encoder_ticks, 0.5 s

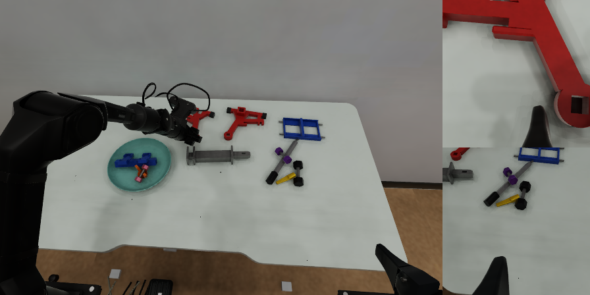R joints 3 -1 -25 2 67 -2, 95 -285 305, 78 9 -63, 12 -99 2, 99. L joints -17 136 -82 -23 5 30, 499 126 40, 51 -23 -83, -42 -91 0, 53. Camera 10 -9 658, 58 3 -82, 6 -100 0
2084,2036,1758,2066,2814,2029,99,1851,3597,1113,1785,2107,2387,53

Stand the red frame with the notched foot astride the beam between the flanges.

2084,2036,1758,2066,2814,2029,99,1847,3642,1064,1838,2114,2338,52
